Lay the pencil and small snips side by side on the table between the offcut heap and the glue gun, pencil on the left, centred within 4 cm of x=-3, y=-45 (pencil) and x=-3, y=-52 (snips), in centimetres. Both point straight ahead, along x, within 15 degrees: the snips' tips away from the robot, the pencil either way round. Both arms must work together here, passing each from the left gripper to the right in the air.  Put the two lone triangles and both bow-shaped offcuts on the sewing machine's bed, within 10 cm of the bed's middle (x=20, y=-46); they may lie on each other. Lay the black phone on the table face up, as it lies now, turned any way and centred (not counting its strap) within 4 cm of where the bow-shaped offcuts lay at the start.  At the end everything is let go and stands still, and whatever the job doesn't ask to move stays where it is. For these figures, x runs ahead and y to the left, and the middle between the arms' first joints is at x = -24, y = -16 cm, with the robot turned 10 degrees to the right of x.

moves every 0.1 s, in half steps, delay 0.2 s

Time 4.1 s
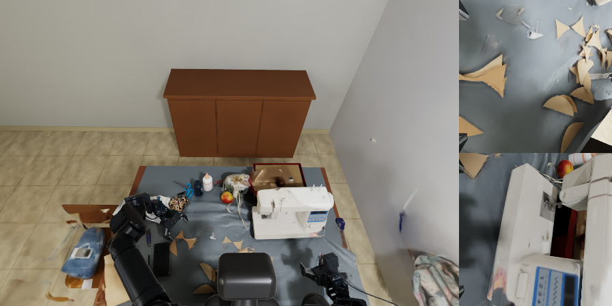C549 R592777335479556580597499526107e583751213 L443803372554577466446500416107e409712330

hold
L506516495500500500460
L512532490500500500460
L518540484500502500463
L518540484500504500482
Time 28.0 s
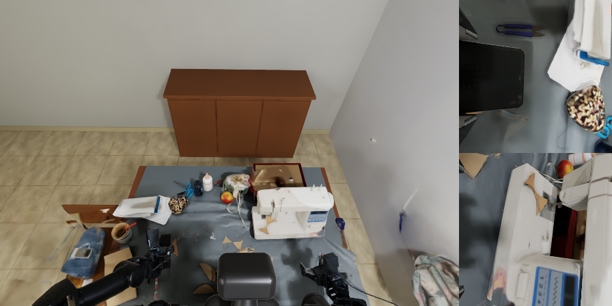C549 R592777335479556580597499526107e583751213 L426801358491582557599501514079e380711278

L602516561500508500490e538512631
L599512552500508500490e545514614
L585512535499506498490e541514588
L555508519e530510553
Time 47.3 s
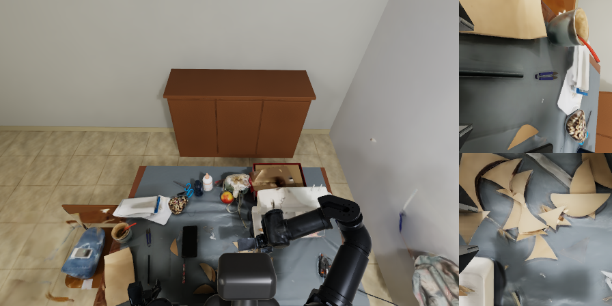C549 R538793352490598519489480597037e603690334 L408804317482557580598500521094e388708232

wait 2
R511502509503502500500e505496496
R537500534510504499500e520482486
R572498560514508498500e535468470
R604492572517510499500e549456456
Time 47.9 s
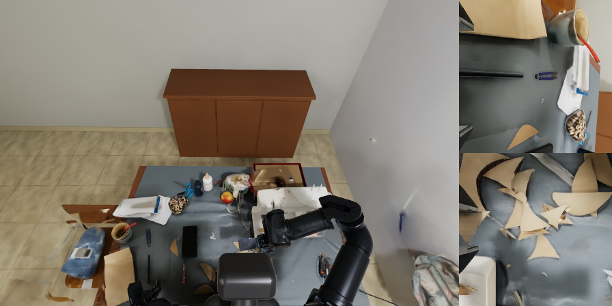C549 R541794355489597523490476597037e605688331 L408804317482557580598500521094e388708232

R622486575520512499500e557452444
R625482564518510500500e557456438
R613482546514508501500e552466437
R591486527511506501500e542476448
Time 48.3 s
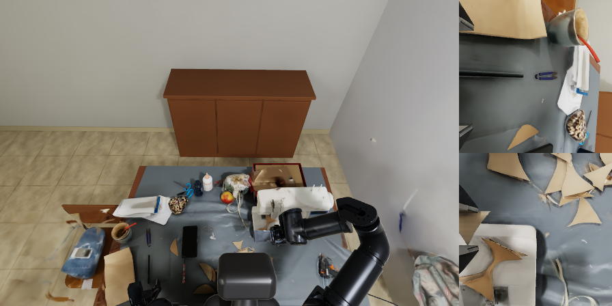C549 R561792368490593535494464593037e614681323 L408804317482557580598500521094e388708232

R557490514506504500500e525486465
R525496505e511494485
R507496505
hold
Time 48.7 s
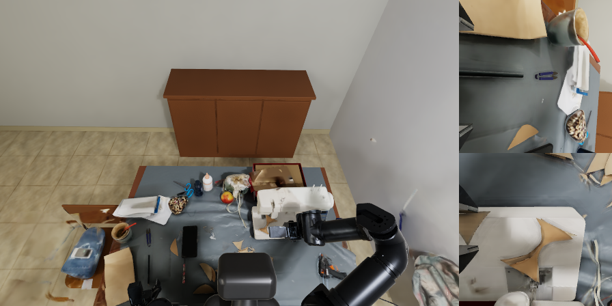C549 R573790372491591540497460592037e620677315 L408804317482557580598500521094e388708232

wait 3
R502508509
R500516518
R497522521
R497522521
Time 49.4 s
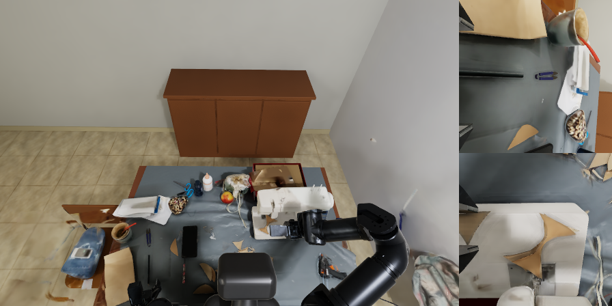C549 R574792374491591540498460591037e620678317 L408804317482557580598500521094e388708232

R497522521
R497520521
R496520520
R496518517
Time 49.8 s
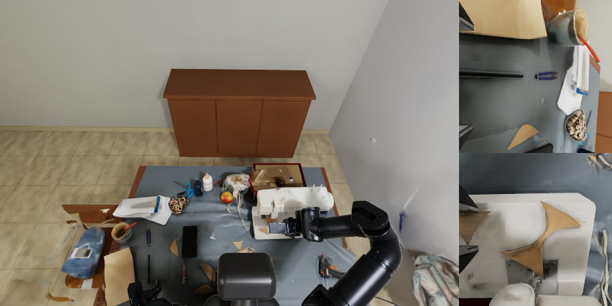C549 R574795378491591540497460592037e618680319 L408804317482557580598500521094e388708232

R497510508500500500514
R497504503500500500511
R497502500500498500508
hold
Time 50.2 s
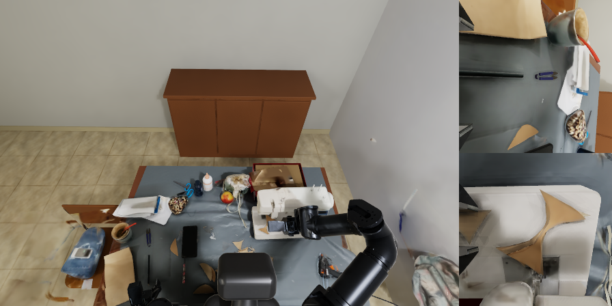C549 R574797381491591540498460592046e616682321 L408804317482557580598500521094e388708232

hold
hold
R501494489500500500526
R500486479500500500526
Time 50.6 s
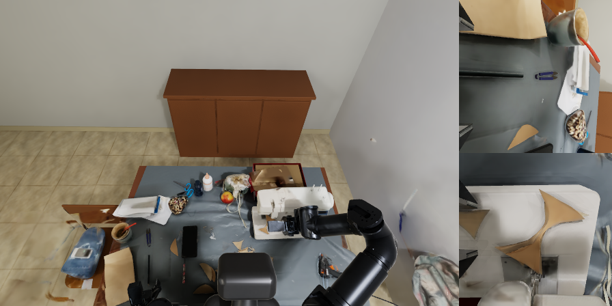C549 R573797381490591540497460591047e617682321 L408804317482557580598500521094e388708232

R500480476500500500518
R500478479500500500505
R500478479
R500478479
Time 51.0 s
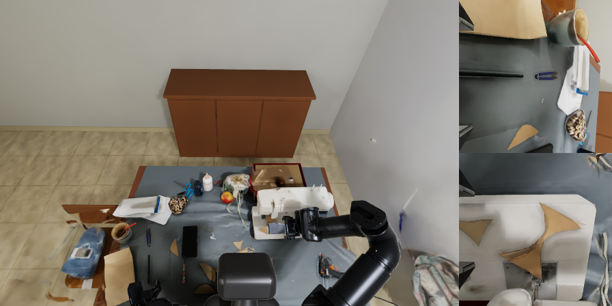C549 R574794376491592539497460592072e618680318 L408804317482557580598500521094e388708232

R500478479
R499482483
R499488493
R499494498
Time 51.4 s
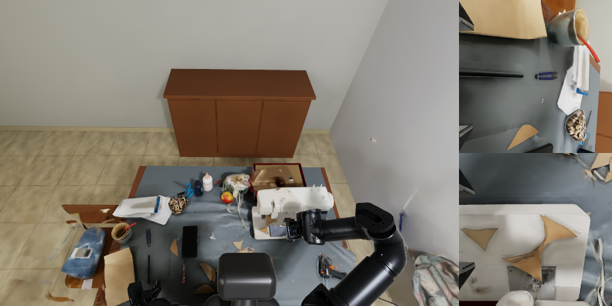C549 R574791372491592539497460592072e620678316 L408804317482557580598500521094e388708232

hold
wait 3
R496500498e500500500
R488500492498502504500e495496504
R471502485495502507500e487492509
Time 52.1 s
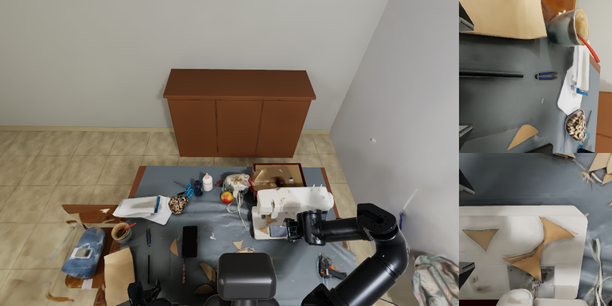C549 R574790372491591539497460592072e620677316 L408804317482557580598500521094e388708232

R459502477492502509500e479486515
R447502472489504512500e472482519
R440500467489506512500e465480524
R435498466489508515500e460478524
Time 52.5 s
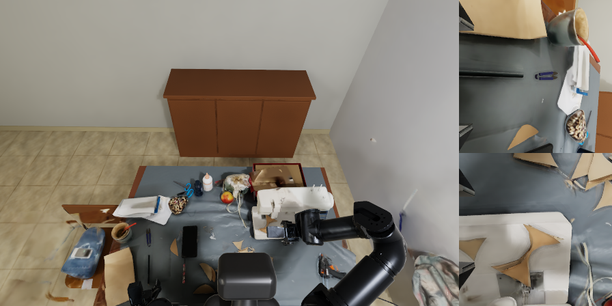C549 R566791367486593534503466594072e616675318 L408804317482557580598500521094e388708232

R429496463487510516500e454476526
R433496462488514513500e450476527
R435496461488516510500e445476525
R436496465489518509500e443476525
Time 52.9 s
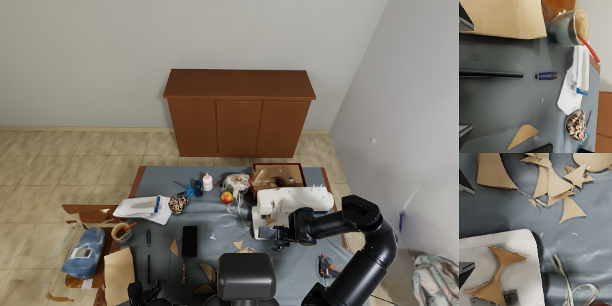C549 R553790359478594527516476596072e608670322 L408804317482557580598500521094e388708232

R440496470489522509500e441478524
R447496474490524506500e442478521
R455496478493524504500e442480518
R462498483496522501500e444482514
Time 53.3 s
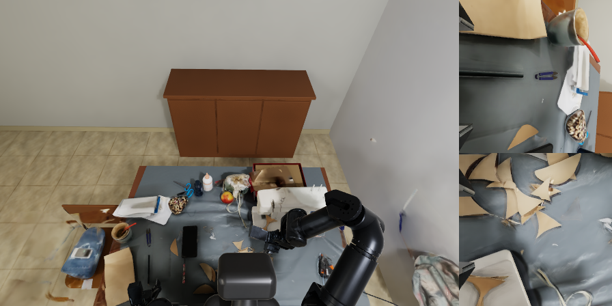C549 R540790352477595523537487592072e596666327 L408804317482557580598500521094e388708232

R470500486497522500500e448486513
R475502490499522498500e451488510
R482502491497520497500e457490508
R488502492497516497500e465492506
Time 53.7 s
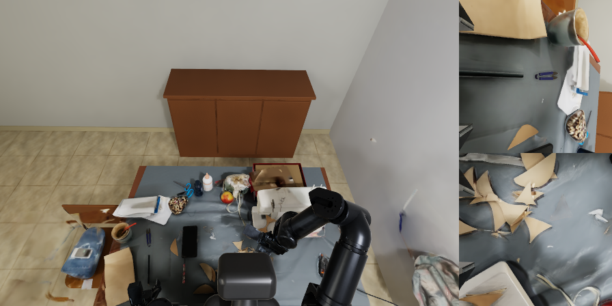C549 R535790349480595524551489585072e588663329 L408804317482557580598500521094e388708232

R490500498500510497500e474494504
R493500498e484496503
R494500500e493498501
hold
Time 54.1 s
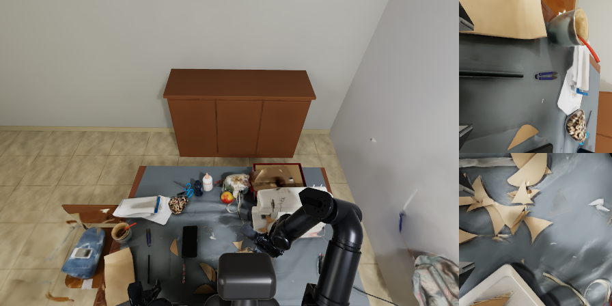C549 R534790348484596525558489581072e582662330 L408804317482557580598500521094e388708232

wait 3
R492502506500502500500e501508504
R477514522500506503500e501528517
R457530542498508507500e502554530
R445542552497512508500e503578540
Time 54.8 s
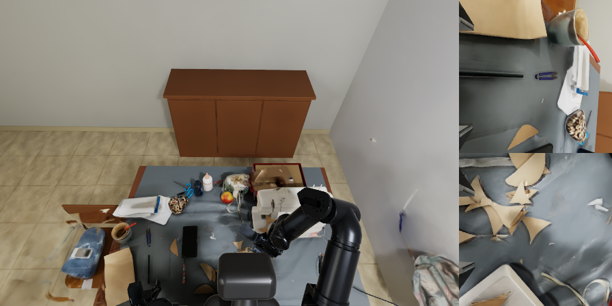C549 R532791350484595525559488580072e582666332 L408804317482557580598500521094e388708232

R439550558494516508500e504594541
R439554552489520509500e504602536
R448552544488522510500e505596527
R465544533489518509500e504580517
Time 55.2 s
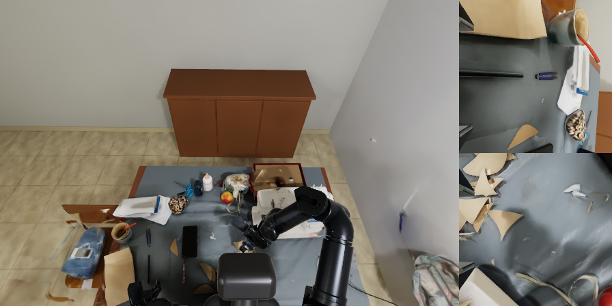C549 R521799362483595524568494573072e582679338 L408804317482557580598500521094e388708232

R482532518494512505500e505552509
R494516505497506503500e503524503
R499506498
hold
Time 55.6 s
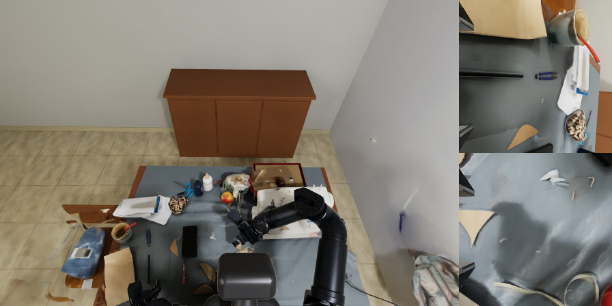C549 R516805367481596521574500567072e582691341 L408804317482557580598500521094e388708232

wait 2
R500510500
R500520500
R499524498
R500524497
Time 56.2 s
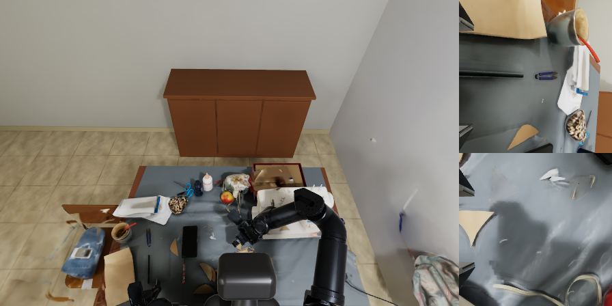C549 R516807367480596521574500567072e582693342 L408804317482557580598500521094e388708232

R502522499e508532501
R502520499e513532500
R499516498
R499514498
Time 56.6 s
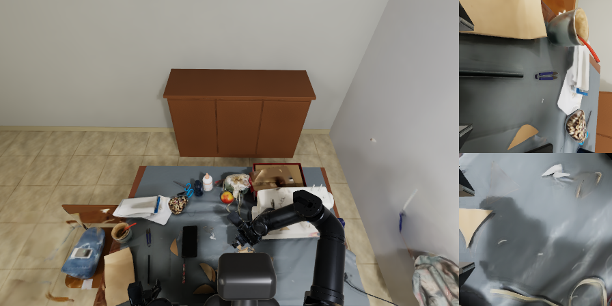C549 R516811367480596521574500567072e582697342 L408804317482557580598500521094e388708232

R500510500
R500510500
R500512500e507522499
R502512499e509526498
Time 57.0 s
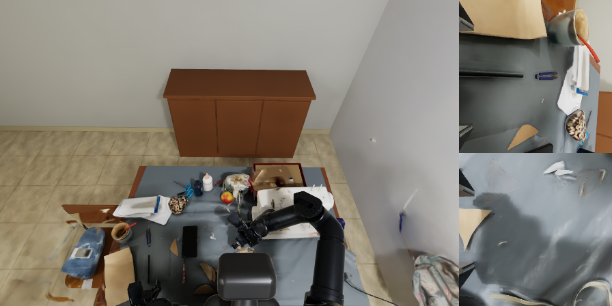C549 R516812367480596521574501567072e583700342 L408804317482557580598500521094e388708232

R499512498
R500510500
R500510500
R500510500
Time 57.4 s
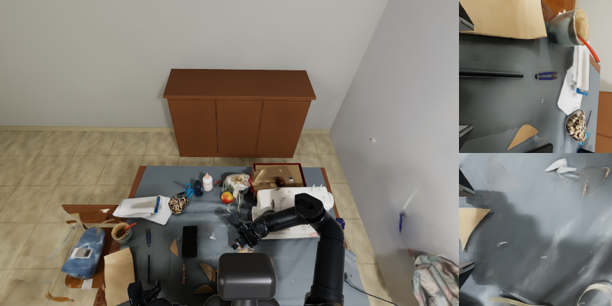C549 R516815367480596521574501567072e584702342 L408804317482557580598500521094e388708232

R500512500
R500512500e506520498
R500508497e509520498
R499508498
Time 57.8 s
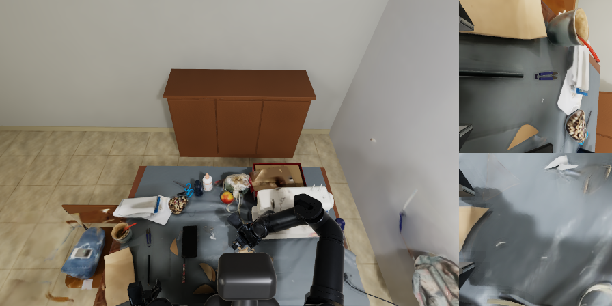C549 R516816367481596521574500567072e584704342 L408804317482557580598500521094e388708232

R500508500
R501506502500500500475
R500502500500500500475
R500500500500500500482
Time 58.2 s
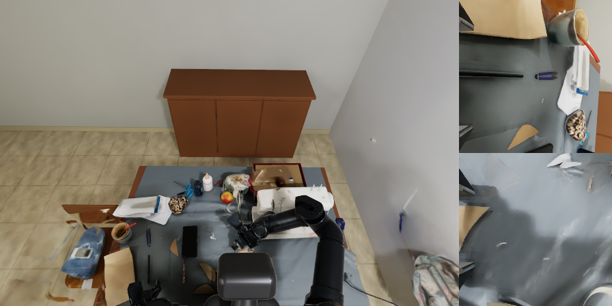C549 R516817367480596521574500567060e585706342 L408804317482557580598500521094e388708232

R500504494500498500493
R500504494499498498493
R500504494499500498493
R500504494499500498504
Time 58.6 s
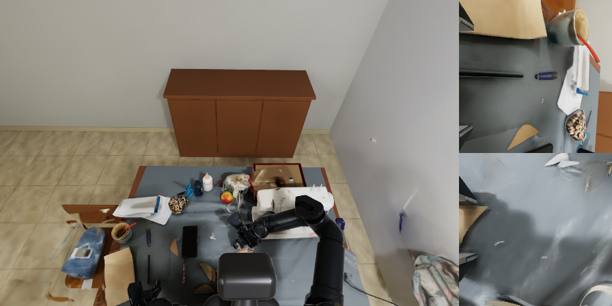C549 R516817367480596522574500567054e585706342 L408804317482557580598500521094e388708232

R500504494
R502504496
R502504496
R502504496
R502504496
R502504496
R502504496
R502504496
R502504496
R502504496
R502504496
R502504496
R498500504
R496496511
R495484510
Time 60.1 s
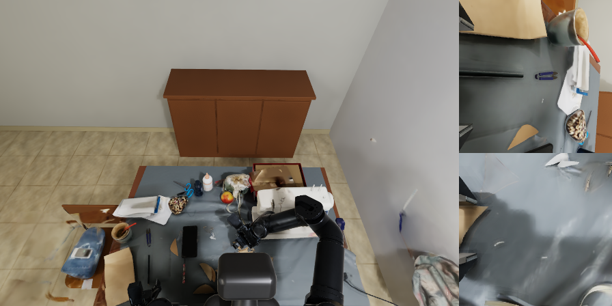C549 R516817367481596521574500567054e584706342 L408804317482557580598500521094e388708232

R497472508
R497462505
R498462507e520488496
R500462506e520490496
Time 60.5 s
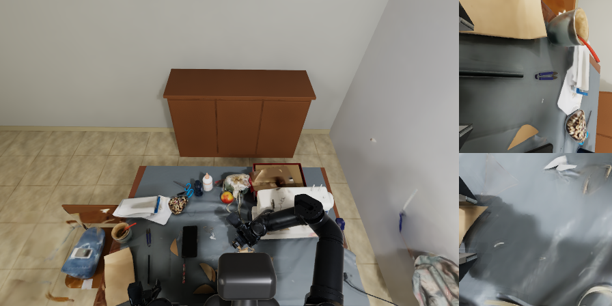C549 R515814367481596520574500567054e584704342 L408804317482557580598500521094e388708232

R497464505
R498464504
R498462504
R499462498
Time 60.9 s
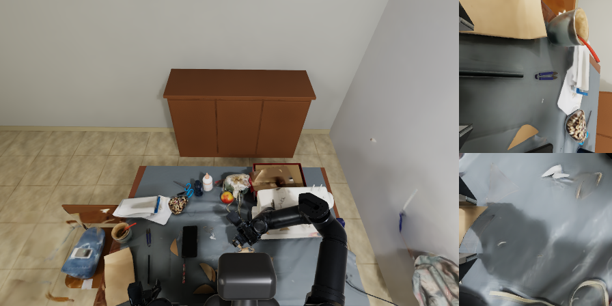C549 R515808367481596520574501567054e587702341 L408804317482557580598500521094e388708232

R497464497
R497464497
R499464498
R499464498
